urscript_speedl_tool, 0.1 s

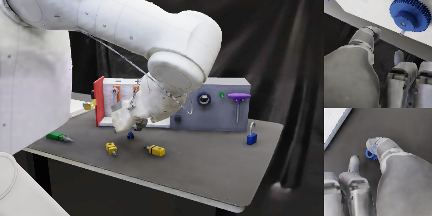R -107 362 957, 10 52 85, 99 2 -12, 24, tips -43 -83 196, -39 -112 194, -23 -77 97, -3 -80 91, 15 -86 82. L -524 332 1385, 63 78 0, 0 0 100, 41, tips -46 74 199, -44 123 199, -20 77 100, 0 78 93, 19 82 85. Camera 397, 0 29 96, 100 0 0

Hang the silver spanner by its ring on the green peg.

speedl(in_tool([0.013, 0.000, -0.004, 0.00, 0.00, 0.00]), a=5) # right
rq_move(182) # right
set_thumb([0.000, 0.000, 0.000]) # right
set_index([0.000, 0.000, 0.000]) # right
set_middle([0.000, 0.000, 0.000]) # right
set_ring([0.000, 0.000, 0.000]) # right
set_little([0.000, 0.000, 0.000]) # right
speedl(in_tool([0.000, 0.000, 0.000, 0.00, 0.00, 0.00]), a=5) # left
rq_move(139) # left
set_thumb([0.000, 0.000, 0.000]) # left
set_index([0.000, 0.000, 0.000]) # left
set_middle([0.000, 0.000, 0.000]) # left
set_ring([0.000, 0.000, 0.000]) # left
set_little([0.000, 0.000, 0.000]) # left
